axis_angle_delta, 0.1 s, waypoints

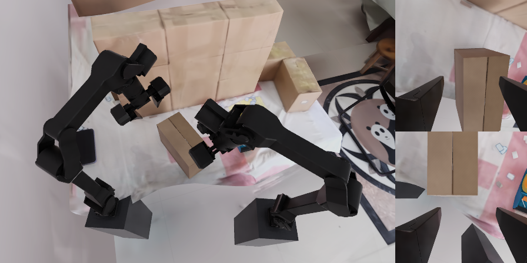R 158 -54 248, 27 23 -93, 65 -76 0, 59. L 275 168 246, 18 -12 -98, 62 -75 21, 59. Camera -140 -7 845, 50 1 -87, 6 -100 2

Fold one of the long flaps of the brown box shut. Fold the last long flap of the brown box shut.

done
